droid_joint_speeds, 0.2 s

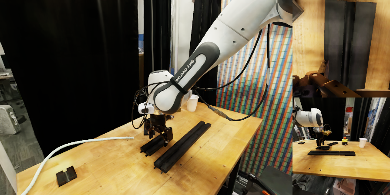R joints -12 21 25 -126 -13 144 -80, 542 131 31, 0 2 -100, -98 -20 0, 83. Camera 87 483 477, 79 -51 -35, -56 -83 -4

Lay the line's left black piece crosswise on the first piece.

[0.03, -0.28, 0.04, -0.51, 0.11, 0.27, -0.03, 0.00]
